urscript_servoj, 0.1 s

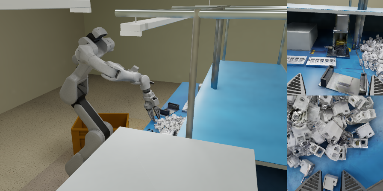R joints 31 -36 -111 -117 165 36 -55, 480 -10 24, 27 14 -95, -58 -77 -28, 33. L joints 127 -15 -6 -163 2 16 -17, 337 260 199, 93 0 -36, 1 -100 2, 119. Camera 993 -1658 848, -33 88 -34, 94 35 0
servoj([0.5426, -0.6346, -1.9401, -2.0427, 2.8858, 0.6199, -0.9629]) # right
rq_move(184) # right
servoj([2.2186, -0.2670, -0.1062, -2.8431, 0.0370, 0.2753, -0.2960]) # left
rq_move(2) # left

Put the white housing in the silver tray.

servoj([0.5438, -0.6343, -1.9387, -2.0401, 2.8879, 0.6164, -0.9638]) # right
rq_move(179) # right
